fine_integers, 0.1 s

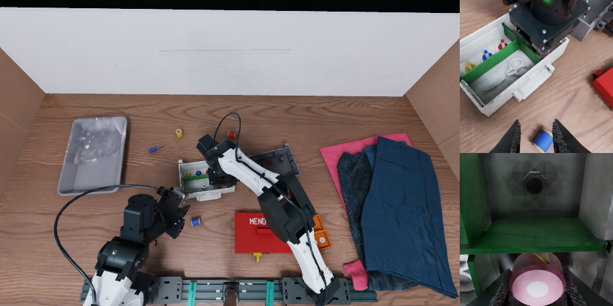R 344 29 23, 1 -1 -100, 15 -99 2, 33. L 224 144 155, 59 -47 -66, -56 -82 8, 21. Camera 41 18 876, 45 -1 -89, 0 -100 1
34444,2856,2348,31176,2360,109,3313,22382,14431,15533,25019,-7219,10985,2138

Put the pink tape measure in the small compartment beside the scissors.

34430,2857,2338,31177,2361,102,2682,22386,14437,15541,25013,-7199,10980,2114
